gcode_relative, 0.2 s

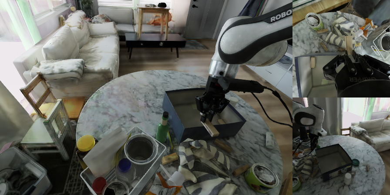R 492 -14 188, -18 29 -94, 48 86 17, 25. Camera 373 423 585, 56 -54 -63, -65 -75 5

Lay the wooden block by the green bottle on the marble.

G91 G1 X-8.5 Y-27.0 Z7.8 A0.0 B0.0 C4.4 S0.0
